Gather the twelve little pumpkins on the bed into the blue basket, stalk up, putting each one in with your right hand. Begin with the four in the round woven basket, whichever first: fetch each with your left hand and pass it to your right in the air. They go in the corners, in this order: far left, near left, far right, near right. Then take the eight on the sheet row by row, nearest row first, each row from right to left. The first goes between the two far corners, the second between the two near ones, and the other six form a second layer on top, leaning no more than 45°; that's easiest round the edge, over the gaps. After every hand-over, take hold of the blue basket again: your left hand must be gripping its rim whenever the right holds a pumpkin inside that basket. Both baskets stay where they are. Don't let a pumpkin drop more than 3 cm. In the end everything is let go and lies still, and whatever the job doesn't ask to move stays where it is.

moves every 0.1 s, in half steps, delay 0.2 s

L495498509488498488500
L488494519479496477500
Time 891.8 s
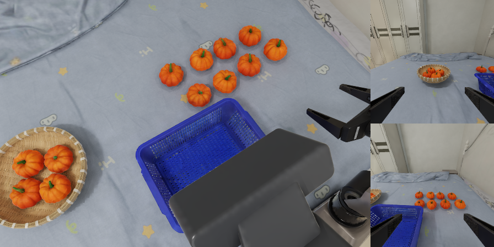C568 R574612313450549572582501557094 L443630212449531580584500554094

L479492530472496473500
L476494535470496472500
L474500545468496471500
L470500552468494471500
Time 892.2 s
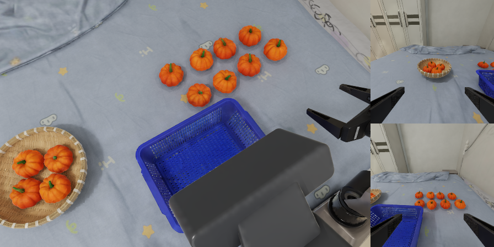C568 R574612313450549572582501557094 L441630215452548574583497556094

L464506558467494473500
L462508561471494475500
L460514562474492477500
L461518563475494480500
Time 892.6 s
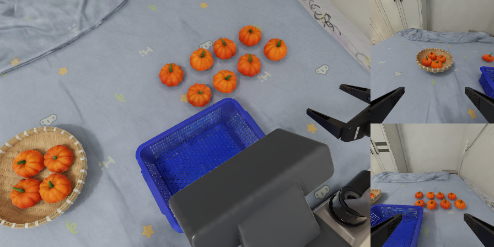C568 R574612313450549572582501557094 L435629224460568561581495559094

L462522561477494484500
L464524562479494485500
L467528562481496486500
L467530562482496487500
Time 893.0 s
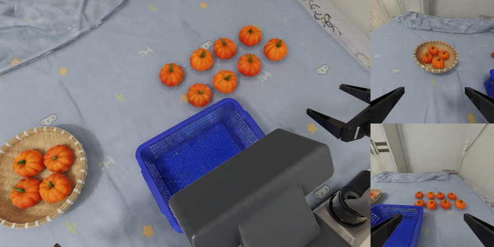C568 R574612313450549572582501557094 L428631236467581548577494563094

L469536558484494488500
L469538558486494489500
L472542558485496491500
L472544558485496491500
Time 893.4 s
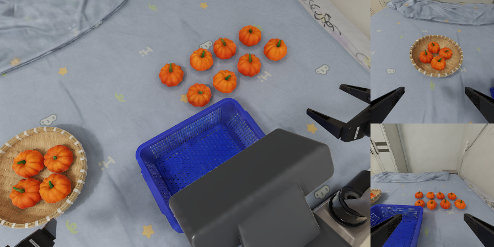C568 R574612313450549572582501557094 L422636247472588538575495566094

L473546556487496490500
L474548554488496493500
L476552551488494493500
L477554552488494493500
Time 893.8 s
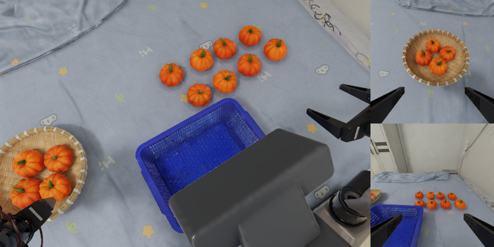C568 R574612313450549572582501557094 L416644259477593529573497568094

L479552546490496494500
L483546539491498495500
L487538529493496496500
L491522518
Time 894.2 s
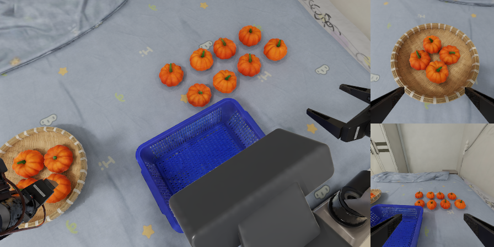C568 R574612313450549572582501557094 L412653267480596522572499570094

L494518513
L494518513498498499500
L493516515
L494516513498498499500
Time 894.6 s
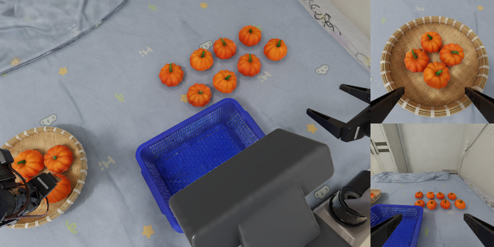C568 R574612313450549572582501557094 L411657270481596519571500571094

L495512511
L495510511498498499500
L495510511
L495510511
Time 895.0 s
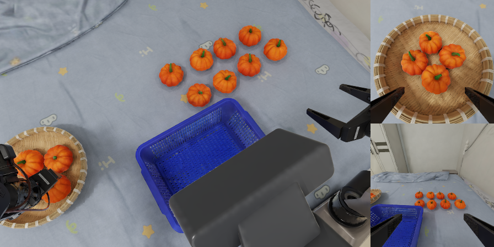C568 R574612313450549572582501557094 L409659272481597518571500571094

L499506506
hold
hold
hold
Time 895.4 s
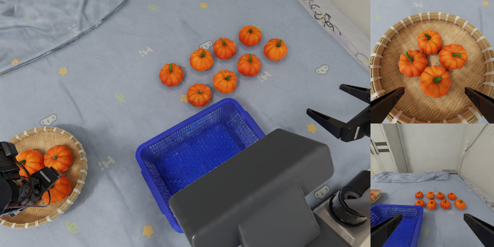C568 R574612313450549572582501557094 L409661273482597517571501571094

L501524503500492500500
L502550504500486500500
L506570501498490499500
L509580494497494498500
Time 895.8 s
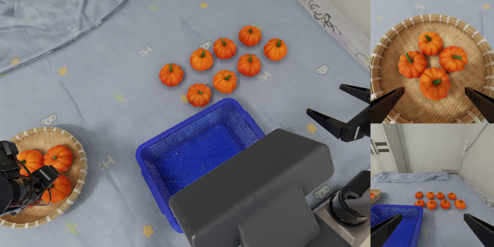C568 R574612313450549572582501557094 L408663275479596519566500575094

L506566494
L504552493
L502536497
L502526497
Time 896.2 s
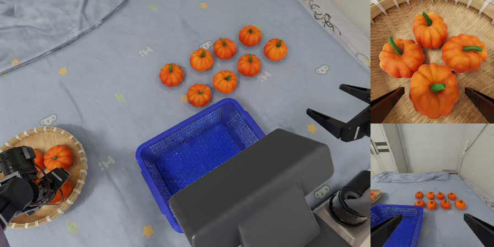C568 R574612313450549572582501557094 L409676275480596517565500576094

L502514497
L501506498
L501502498498500499460
L500500500500500500460
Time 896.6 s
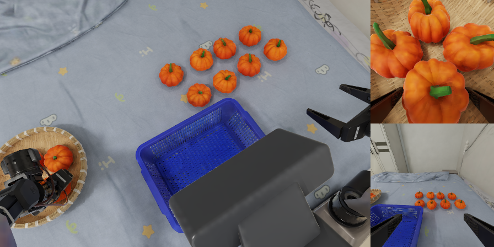C568 R574612313450549572582501557094 L409679274480597517565500576094

L500502500500500500460
L500500500500500500460
L500500500500500500460
L500500500500500500460
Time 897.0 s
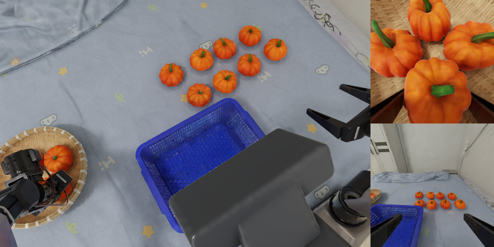C568 R574612313450549572582501557094 L410679274480597516565501576074

L499484497
L501466498
L500442500
L496418507
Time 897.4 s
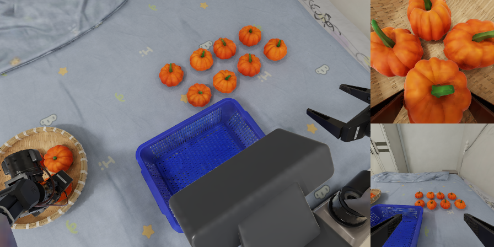C568 R574612313450549572582501557094 L410679273481597514565501576074

L495408509
L495408509
L495442509
L496472507
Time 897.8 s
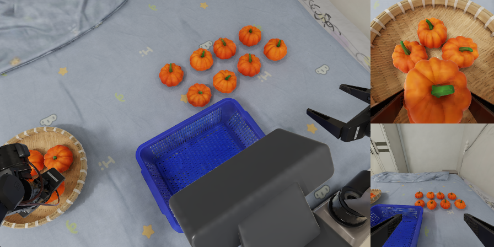C568 R574612313450549572582501557094 L410666273482597514565502576074

L499492502
hold
hold
hold
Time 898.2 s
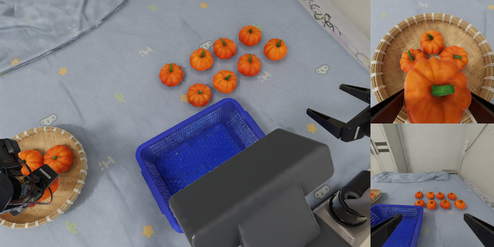C568 R574612313450549572582501557094 L410660274480597516565501576074

R492498514498494485500 L522494506503508499490
R480496528497486470500 L543490510506516499490
R473496540493484465500 L563488515509526501490
R471502543491484464500 L572484513509530501490
R468506541490480466500 L576482514510532499490
R463510538489476468500 L573480514512534500490
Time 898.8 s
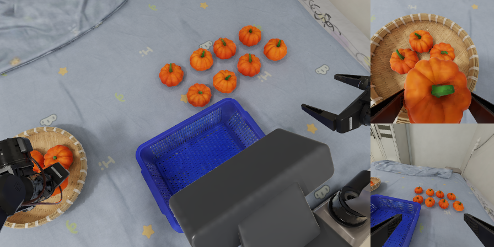C568 R571611317454559567576487564094 L418659276483596521573498568074

R456514529488472474500 L573482514512534500490
R448514520486468480500 L574482513511536497490
R443516509486464484500 L574482513511538497490
R440516506490462487500 L572484513512536500490
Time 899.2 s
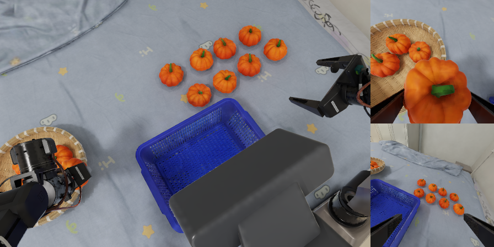C568 R563612324456572553556476579094 L434656280490594533589494546074

R440518498488462488500 L573484514512538500490
R440518494487462490500 L576484514513540498490
R438516490488462493500 L574484513513538498490
R438516486488462493500 L573486512512538500490
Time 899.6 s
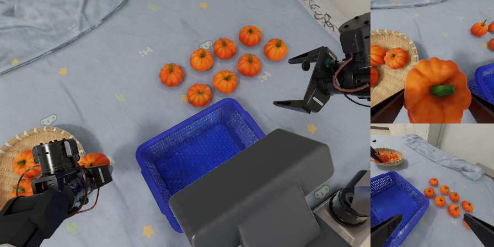C568 R553614323451578538534477591094 L446654283498591540597491524074

R439518481488460493500 L574486513510538499490
R438518478489460495500 L574486513511538497490
R440520475489460495500 L573486514513540498490
R440520472489460495500 L573488512512540500490
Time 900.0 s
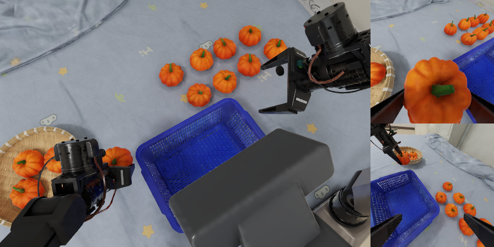C568 R542616320447583518507483598094 L460651286510588546599491496074

R439520470488460497500 L574490513510538499490
R441522466488460497500 L575488516510538499490
R444524465489460498500 L575490516510538499490
R443524463489460498500 L575488516510536499490
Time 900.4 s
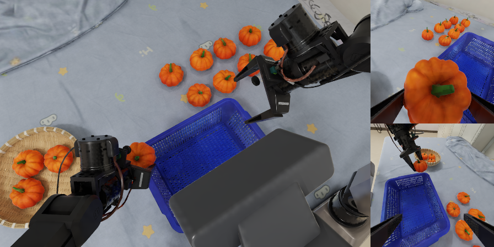C568 R529620313446584495475490596094 L476648289525584548593492465074

R446528462490460496500 L573490514510534499490
R447530460490460496500 L573490514510534499490
R452534463490464496500 L569492514508532498490
R459534470492468498500 L559494511506526499490
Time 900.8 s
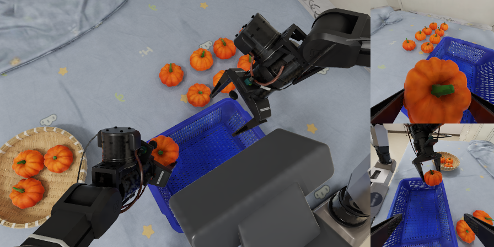C568 R520623307450584478452495588094 L488645291535581548584495446074

R467530477492474498500 L548496510504520500490
R480518487495486497500 L529498506503512499490
R491510495 L523498505503508499490
R497502498 L523498505503510499490
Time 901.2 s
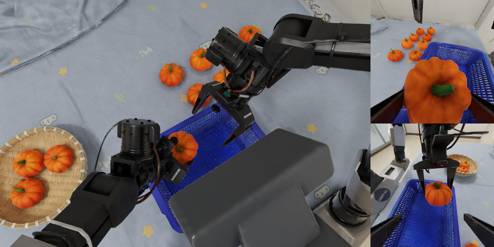C568 R513629301458583464435500576094 L499644294543578544574498432074

L526496504503510499490
L521498504503508499490
L518498502502508501490
L517498503502508501490
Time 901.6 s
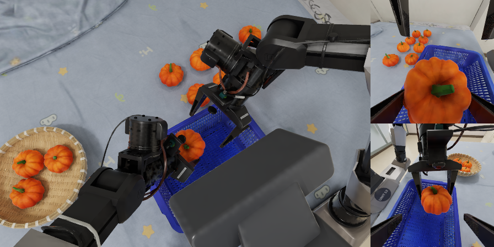C568 R513629301458583464435500576094 L503643294546578543570499428074

L517498503503506499490
L517500503501506498490
L511500502
L505500503
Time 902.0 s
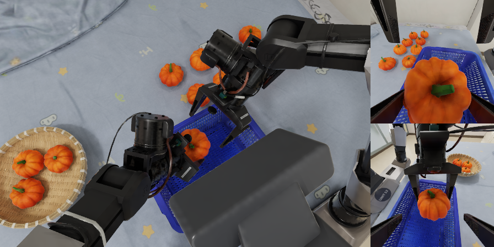C568 R513628301458583463435500576094 L506643295547577542567500426074

hold
hold
hold
R491518495
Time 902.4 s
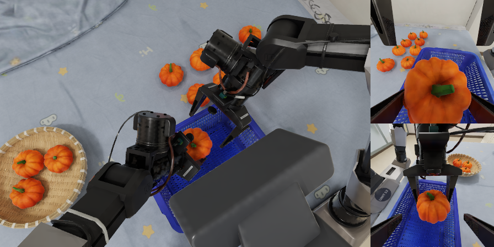C568 R513628301458583463435500576094 L506643295548577542567499425074

R484534488
R488530488
R491528488
R489526491
R490526489
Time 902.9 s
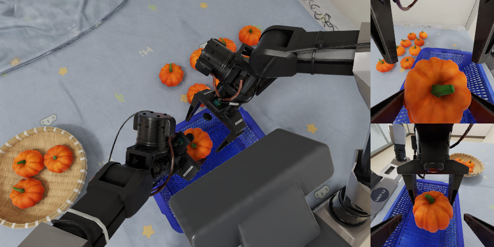C568 R510633299458583463434500575094 L507643295548577542566499425074

R494522491
R495518492
R494516494
R494516494
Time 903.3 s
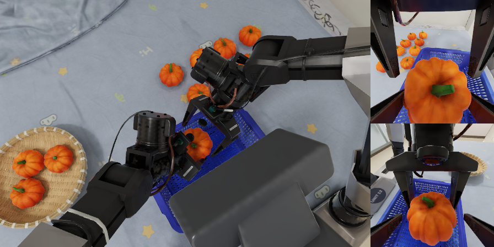C568 R508636298457583463434500575094 L507643295548577542566499425074

R496514495
R498512496
R498512496
R498510496
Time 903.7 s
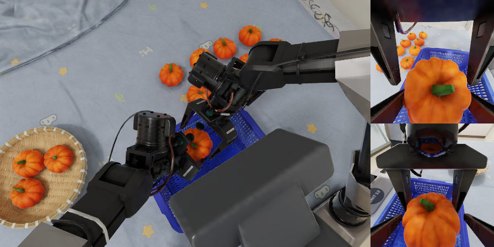C568 R507639297458583463434500575094 L507643295548577542566499425074

R499506497
R501504498500500500460
R502502501500500500460
R503502499500500500460
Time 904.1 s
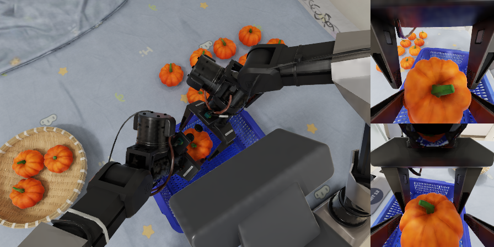C568 R507640296458583463434500575081 L507643295548577542566499425074

R502500501500500500460
R502502501498500499460
R502502501500500500460
hold
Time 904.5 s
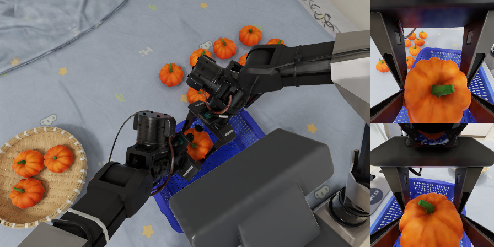C568 R507640296458583463434500575074 L507643295548577542566499425074

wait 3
L500498500500500500517
L500498500500500500517
L500500500500500500514
hold
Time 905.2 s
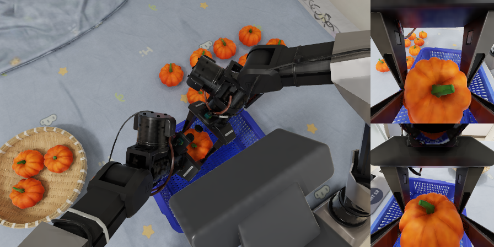C568 R507640296458583463434500575074 L507643295548577542566499425081

hold
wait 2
L488482488
L478466479
L467468470496488495500
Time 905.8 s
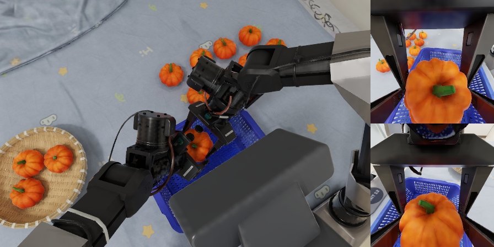C568 R507640296458583463433500575074 L507643295548577541566499425089

L461480464493474489500
L463502461487468487494
L468512464485466486494
L472516469485466486491
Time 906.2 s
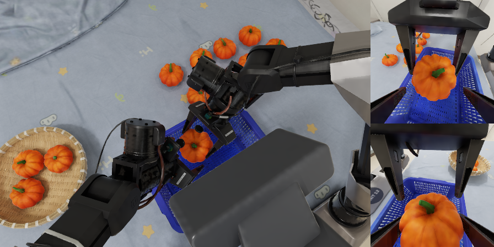C568 R507640296458583463433500575074 L502639289548577543573493432089

L472518469485466486494
L474520470485466486493
L473520472484464488495
R488500497499516502490 L475520473484464488493
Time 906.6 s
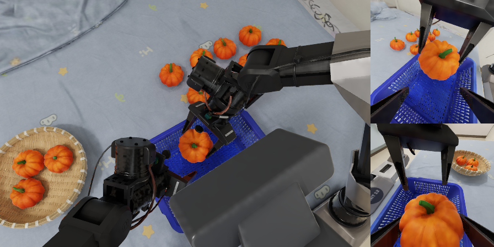C568 R507640296458583463433500575074 L498642283546576545585477453078

R477500495499532506490 L476520474485466486495
R477500488499536509490 L477522472485466486493
R481498486499534509490 L477522472484466488495
R482498487499534509490 L477522472484466488492
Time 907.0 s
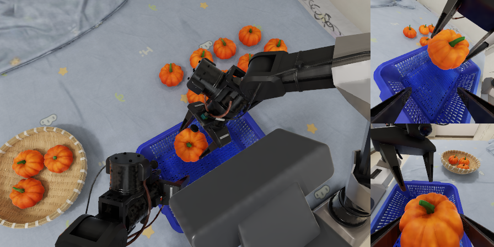C568 R504641296451581469446499584074 L494646279542577548591464478070

R481498488499534509490 L476522474485464486495
R482498487498534511490 L476526474485464486493
R482498487498536511490 L477526472484466488495
R484500488498534508490 L476528471484466488492
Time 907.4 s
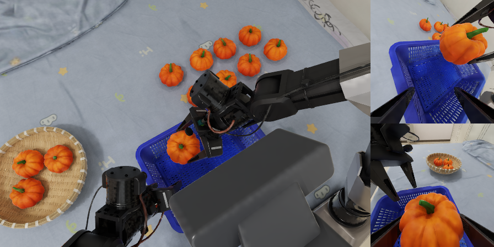C568 R499641295440578483471498596074 L490650274538578549588454505061

R482500487498534508490 L476530471485466486494
R481500488499534509490 L477536472484468488500
R482502487499528506490 L480538476486472489500
R487504487498518503490 L485530482490480494500
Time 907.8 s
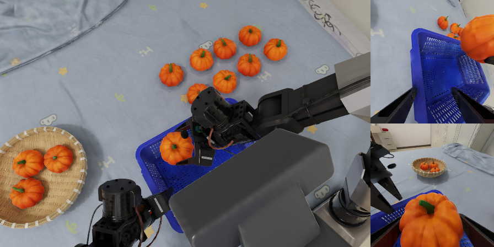C568 R495641295432574501499498600074 L486656269535580549579447530053

R486506489500518504490 L494530491494490499500
R486506492500520504490 L501526503
R488506488498516503490 L501528506
R489504491499512502490 L501524503
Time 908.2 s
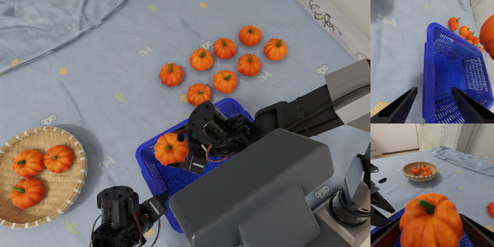C568 R492641293430571513518499598074 L485660267533580550573445541053

R493504493500506500490 L500518500
R494502494 L500516500
R497500498 L501516503
L501516503
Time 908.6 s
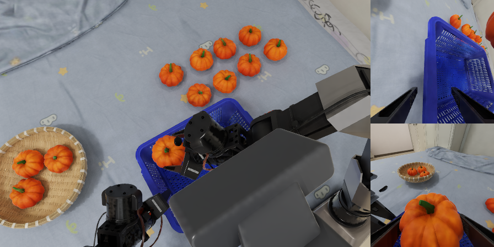C568 R491642292431571517523500597074 L485663268533580549573445541053

L500512500497498501460
L498506499497498501460
L498502499500498500461
L497502501500498500480
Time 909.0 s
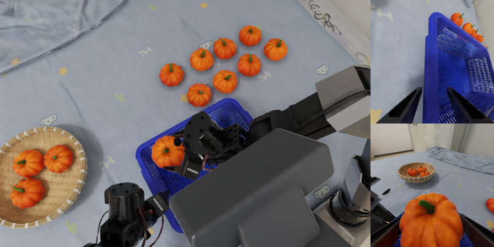C568 R491641292431571517523500597074 L486665269533581549573445541020

L497502501500500500483
L497502501500500500483
L497502501500498500483
L497498501
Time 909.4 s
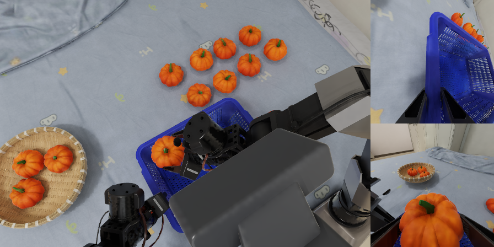C568 R491641292431571517523500597074 L486665268533581549573446541017

L497496501
L497496501
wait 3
R500520500
R499542502
R504566500
R506576501
R506578501
R506576501
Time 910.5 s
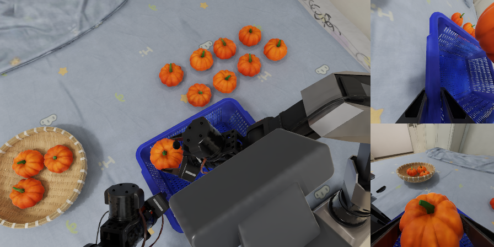C568 R490648292429569517524501597074 L486665268533581549573446541017

R509576501
R509576501
R507552500
R507548500
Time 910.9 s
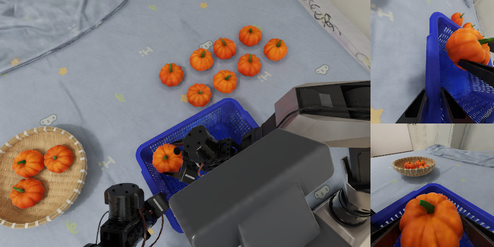C568 R489660292429569517524501597074 L486665268533581549573446541017

R503542502
R505548503
R507536500
R507528500
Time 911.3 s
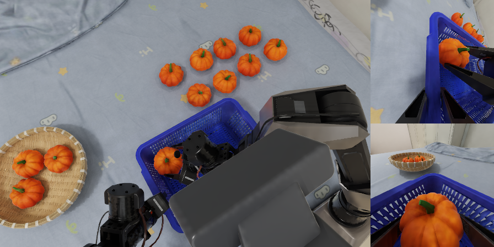C568 R489668292430569517524501597074 L486665268533581549573446541017

R503524502
R503524502
R506526501
R506522501
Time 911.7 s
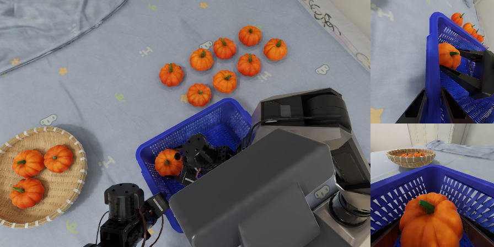C568 R489673292430570517524500597074 L486665268533581549573446542017

R505522503
R504520500
R504516500
R506510501500500500514
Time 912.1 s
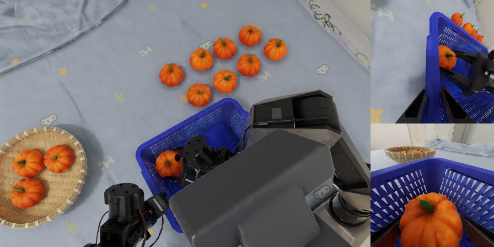C568 R490676292430570517524500597074 L486665268533581549573446542017

R505506503500500500511
R505506503499500497508
R503504502
R503502502
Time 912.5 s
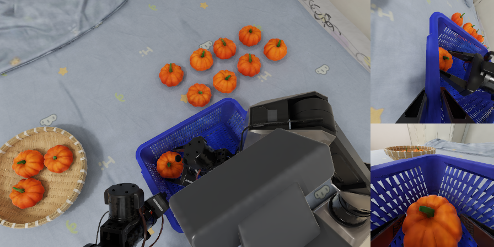C568 R490677292430569517524501597083 L486665268533581549573446542017

hold
hold
hold
R502502504
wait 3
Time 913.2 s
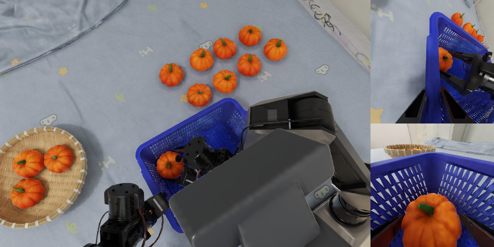C568 R490678292431570517524500597083 L486665268533581549573446542017

hold
R500478500 L500500500499500502535
R500456500 L500500500499500502535
R498430503 L501500498500500500528
R498418503501496506500 L503500499500500500508
R509416505502482501500 L497480493
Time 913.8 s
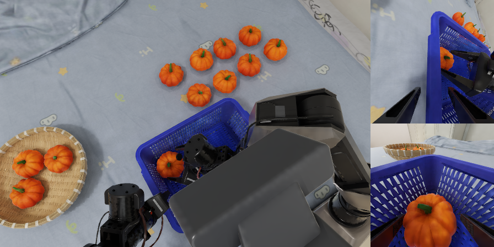C568 R491674293432572516524500597083 L485665268532582548573446542046

R517418510503470499500 L492460486
R520420517503466499500 L472448488502504504500
R525426525504468498500 L455446493505506508500
R526430523502468497505 L437460499504508509508
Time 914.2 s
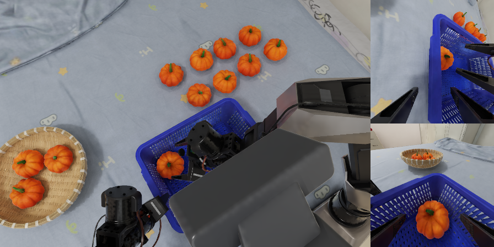C568 R495660292433574503503499600083 L483661265531583546574448543051

R525434520502468497505 L432472503504510512508
R524436522504468498508 L426484506503508514515
R525438520502466497506 L427490504501508514511
R527440521503466495500 L426494506501510514517
